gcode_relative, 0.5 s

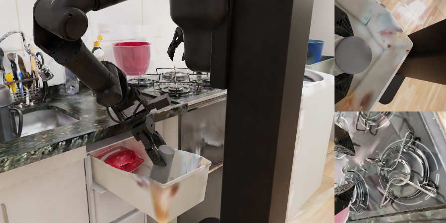R 362 -252 412, 45 -12 -88, 36 93 6, 52. L -9 192 164, -36 -36 -86, -61 79 -7, 61. Camera -718 893 668, 67 -67 -31, -71 -71 0

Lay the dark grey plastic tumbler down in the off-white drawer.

T1 G91 G1 X0.0 Y0.0 Z0.0 A0.0 B0.0 C0.0 S51.7
T2 G91 G1 X14.6 Y7.0 Z-15.3 A16.1 B-20.4 C-20.0 S19.5
